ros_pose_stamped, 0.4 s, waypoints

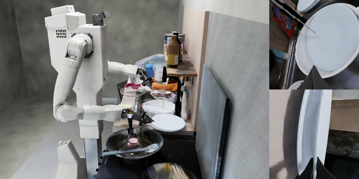R 507 -171 190, 96 5 -29, 29 2 96, 3. L 473 291 277, 46 -76 -45, -76 -7 -65, 0. Camera 548 -1750 1010, -10 93 -34, 99 11 0
right_pose: {position: {x: 0.5069, y: -0.1706, z: 0.1896}, orientation: {x: 0.553, y: 0.582, z: 0.431, w: 0.411}}
right_gripper: {position: 0.0035}
left_pose: {position: {x: 0.4732, y: 0.2911, z: 0.2772}, orientation: {x: 0.514, y: -0.680, z: 0.519, w: 0.057}}
left_gripper: {position: 0.0000}

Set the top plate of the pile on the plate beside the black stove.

right_pose: {position: {x: 0.5082, y: -0.1698, z: 0.1845}, orientation: {x: 0.555, y: 0.585, z: 0.430, w: 0.406}}
right_gripper: {position: 0.0000}
left_pose: {position: {x: 0.4732, y: 0.2911, z: 0.2771}, orientation: {x: 0.515, y: -0.680, z: 0.519, w: 0.057}}
